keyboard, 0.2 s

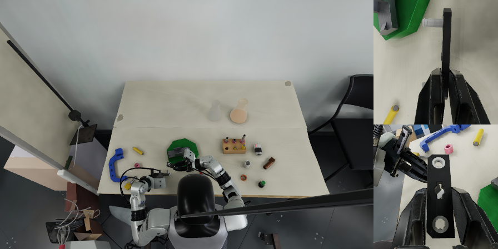R -79 962 356, -96 29 -1, 10 34 93, 24. L -176 1019 333, 35 74 57, 3 60 -80, 6. Camera 1053, -2 85 53, 100 3 0

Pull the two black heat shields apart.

R> x24 L> x6
